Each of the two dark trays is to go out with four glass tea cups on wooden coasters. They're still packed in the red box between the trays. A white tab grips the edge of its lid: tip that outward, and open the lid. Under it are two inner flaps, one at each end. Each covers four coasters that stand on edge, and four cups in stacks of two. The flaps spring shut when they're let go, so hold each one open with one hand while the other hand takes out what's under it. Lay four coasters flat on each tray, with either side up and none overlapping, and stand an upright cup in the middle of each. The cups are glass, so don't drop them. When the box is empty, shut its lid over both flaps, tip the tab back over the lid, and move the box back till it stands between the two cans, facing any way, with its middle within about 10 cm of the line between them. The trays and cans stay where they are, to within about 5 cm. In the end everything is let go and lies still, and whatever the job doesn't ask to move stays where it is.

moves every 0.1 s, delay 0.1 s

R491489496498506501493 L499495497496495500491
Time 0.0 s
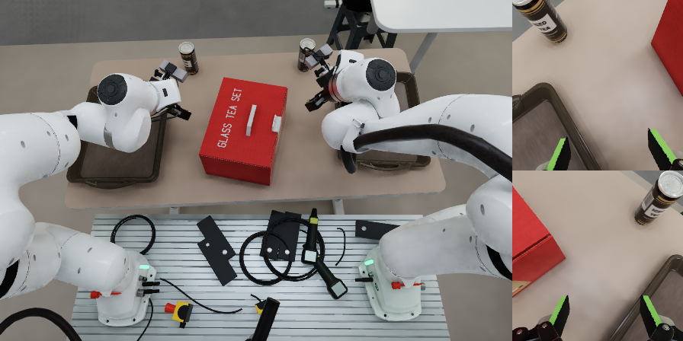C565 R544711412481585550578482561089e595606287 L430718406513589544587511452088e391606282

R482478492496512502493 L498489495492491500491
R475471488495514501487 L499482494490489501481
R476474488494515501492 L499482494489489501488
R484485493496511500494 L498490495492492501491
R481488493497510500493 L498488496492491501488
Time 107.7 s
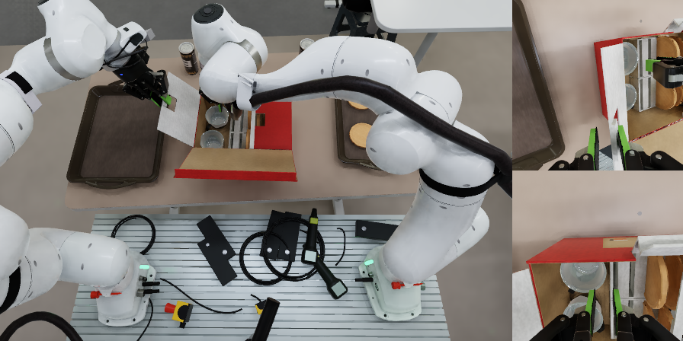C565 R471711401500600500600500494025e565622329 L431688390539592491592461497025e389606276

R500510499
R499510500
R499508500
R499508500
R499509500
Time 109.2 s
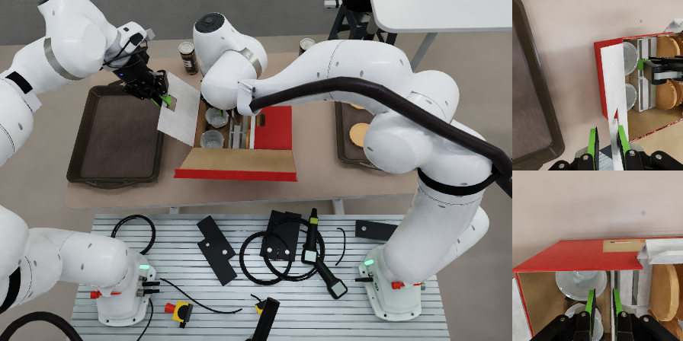C565 R471717401500600500600500495025e564623330 L431688390539592491592461497025e389606276

R500525509
R499523504
R499511499500500500476
R500503499500500500476
R500500500499500500479
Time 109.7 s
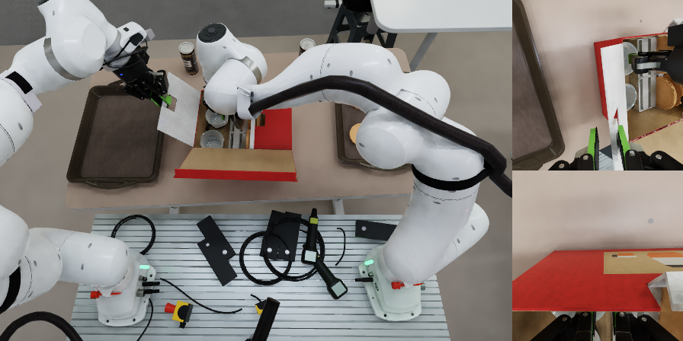C565 R471725403500600500600500495017e563626333 L431688390539592491592461497025e389606276

R500500500499500500489
R500483499499500500494
R500464499500500500495
R503445499500500500495
R506442497
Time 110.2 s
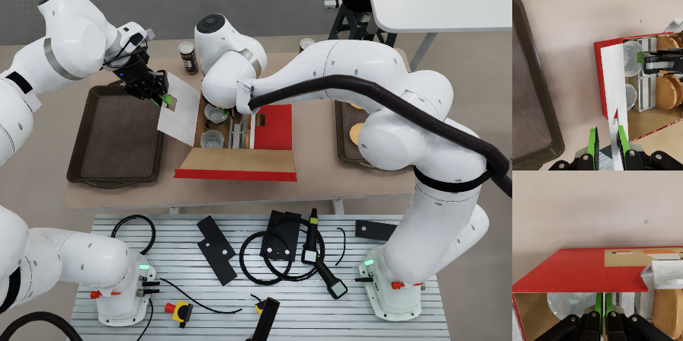C565 R471716404500600501600500495006e564624331 L431688390539592491592461497025e389606276

R515448498
R522451498
R530457498
R530463498
R531481501
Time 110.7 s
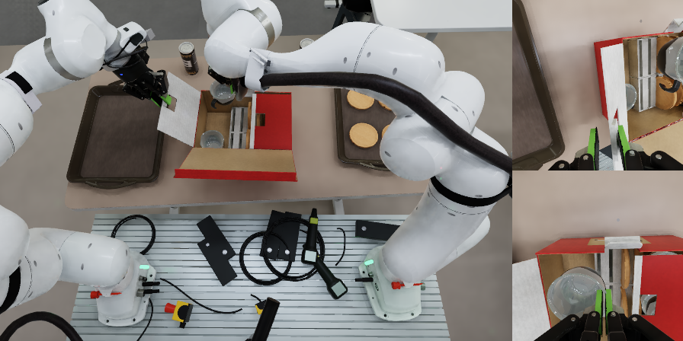C565 R481690403500600501600500495006e571617324 L431688390539592491592461497025e389606276

R532491504
R534500505
R533500506
R533500505
R532500505
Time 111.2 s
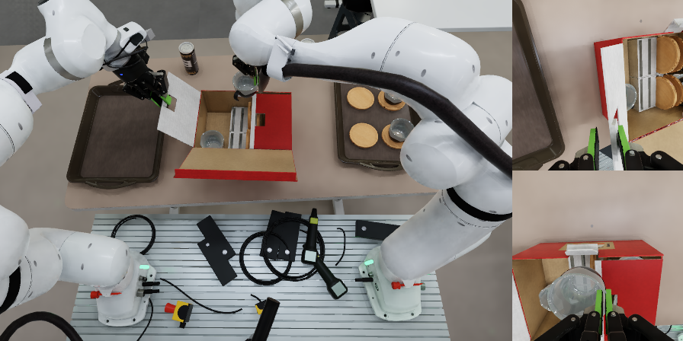C565 R497687407501600500600499495006e578612317 L431688390539592491592461497025e389606276

R532500505
R532501505
R533501505
R533500505
R532500505
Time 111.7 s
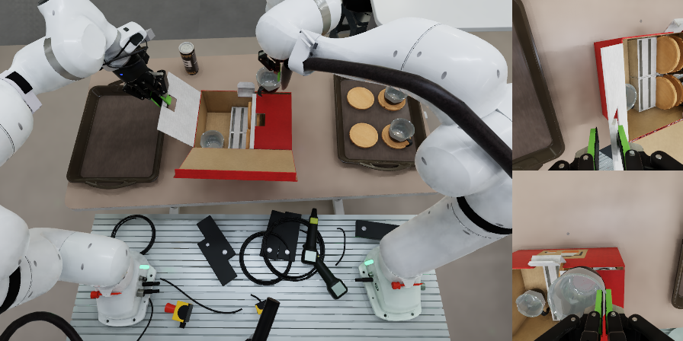C565 R515687410501600500600499495006e583609312 L431688390539592491592461497025e389606276

R532500505
R532501506
R533500506
R532501506
R532502505
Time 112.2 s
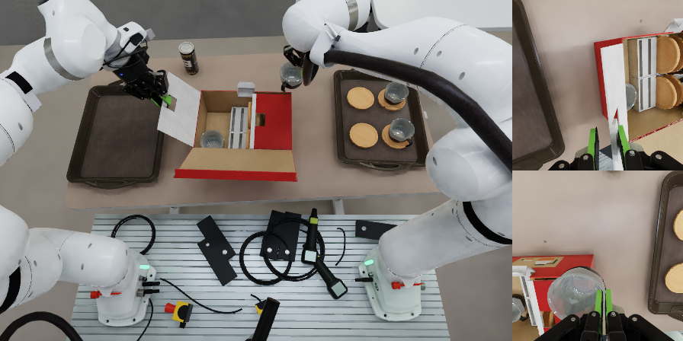C565 R532687414501600500600499495006e587608308 L431688390539592491592461497025e389606276

R531504505
R531506505
R530509505
R530511505
R529513505
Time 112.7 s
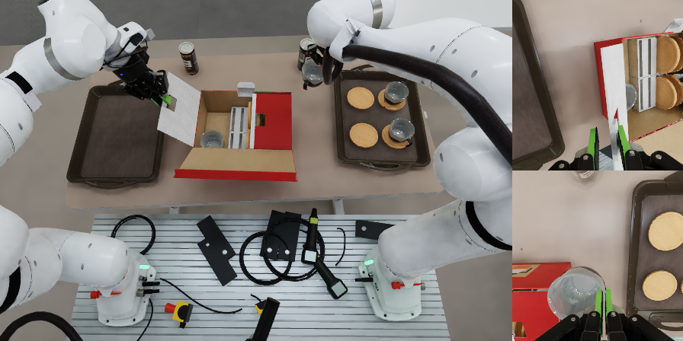C565 R548690418501600500600499495006e590607306 L431688390539592491592461497025e389606276

R529514505
R528516505
R528516506
R528515506
R528515506
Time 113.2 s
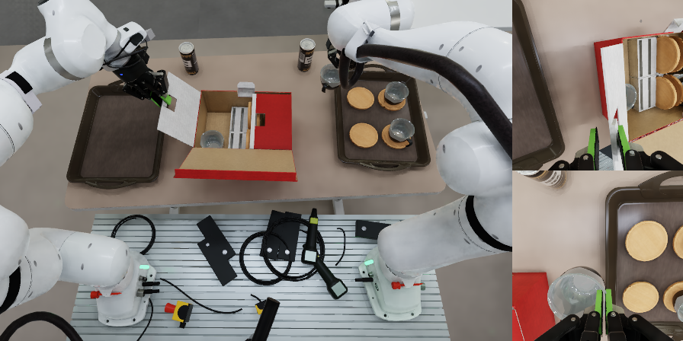C565 R564698421501600500600499495006e591607307 L431688390539592491592461497025e389606276

R528516506
R527516506
R528516507
R528515506
R528516506
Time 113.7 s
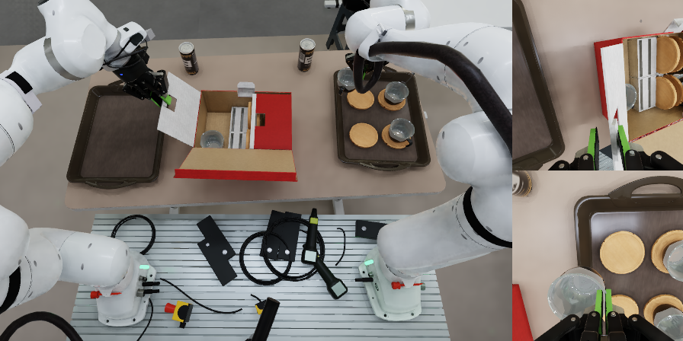C565 R579706425501600500600499495006e593608310 L431688390539592491592461497025e389606276

R526517506
R515510504
R511510503
R510510502
R514514503
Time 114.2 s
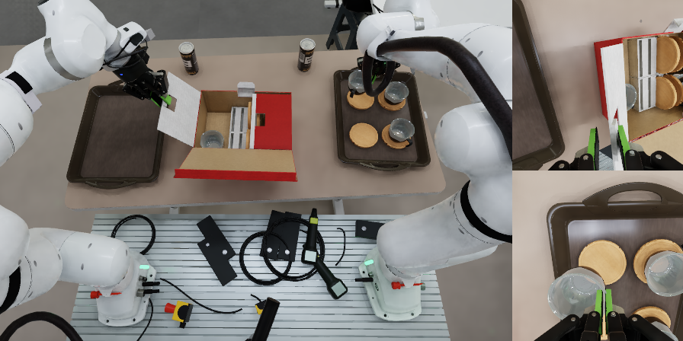C565 R589713427501600500600499495006e594609313 L431688390539592491592461497025e389606276

R510511503
R504507502
R504506501
R505507501
R504507502
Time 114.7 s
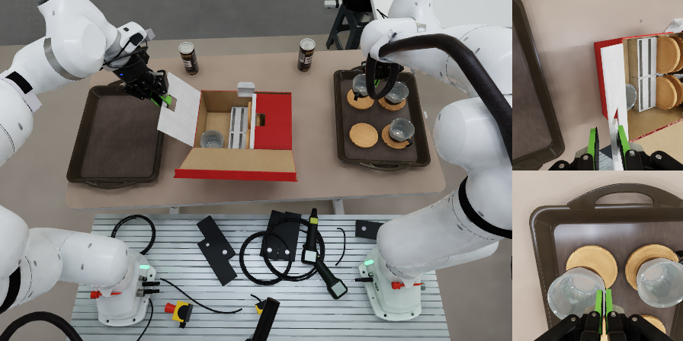C565 R593718428501600500600499495006e594609316 L431688390539592491592461497025e389606276

R503505502
R504506501
R505506501
R502504501
hold
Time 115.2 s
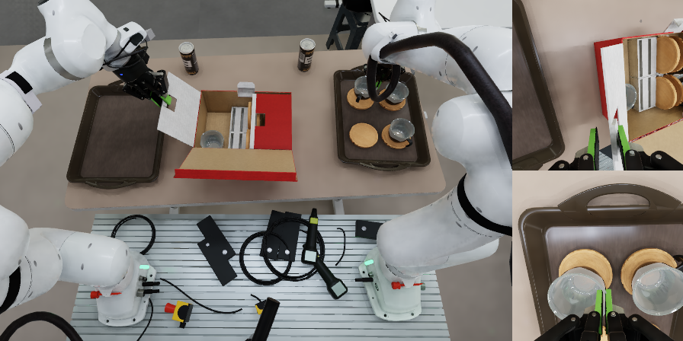C565 R596721429501600500600499495006e595610317 L431688390539592491592461497025e389606276

hold
hold
hold
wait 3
R499506499500501500495
R498513498
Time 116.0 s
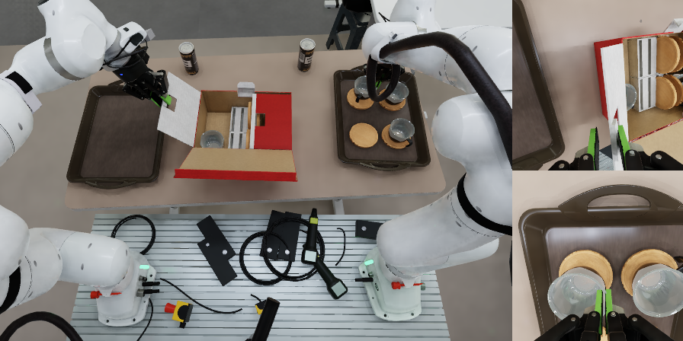C565 R595721429500600500600500495006e595610318 L431688390539592491592461497025e389606276

R498515499
R499511500
R500504500
R500502500
R500502500500500500519
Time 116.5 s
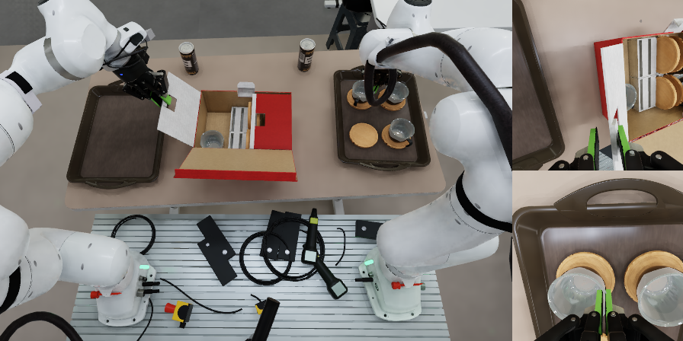C565 R595726428500600500600500494006e594610319 L431688390539592491592461497025e389606276

R500502500500500500519
R499483500500500500518
R498464499500500500508
R482453492
R468459485
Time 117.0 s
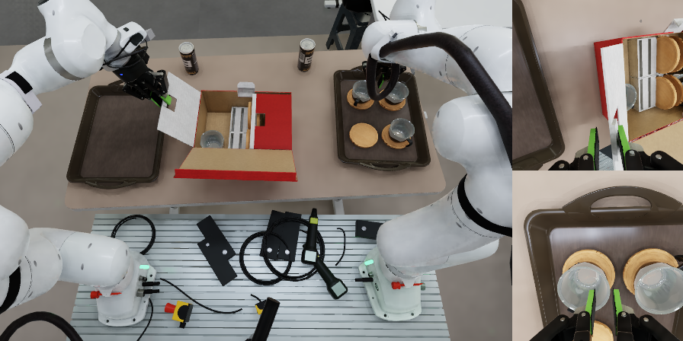C565 R594717428500600500600500494025e594609316 L431688390539592491592461497025e389606276

R458471484
R461474484
R467479485
R470484487
R471490489
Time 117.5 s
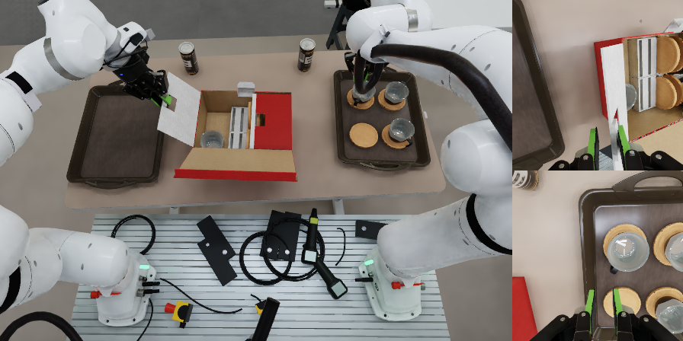C565 R574702421499600500600501495025e593607305 L431688390539592491592461497025e389606276

R470492489
R468496487
R469499487
R469502487
R468502487
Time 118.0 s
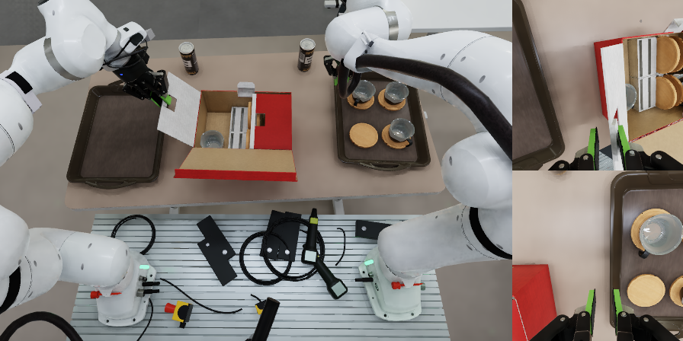C565 R558699414500600500600500495025e592606302 L431688390539592491592461497025e389606276

R467502487
R468502487
R468502488
R468502488
R467502488
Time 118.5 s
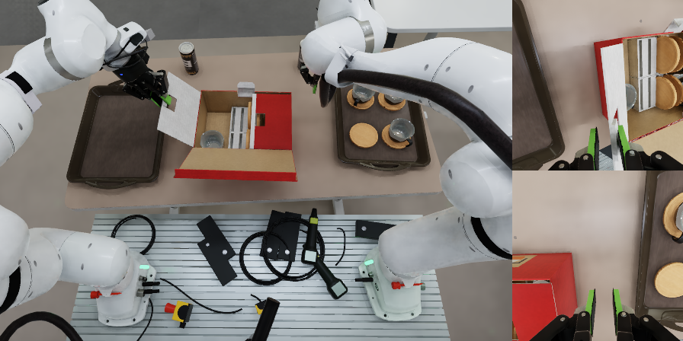C565 R541699407500600500600500495025e590606301 L431688390539592491592461497025e389606276

R467502489
R467502489
R468502489
R468502489
R467502489
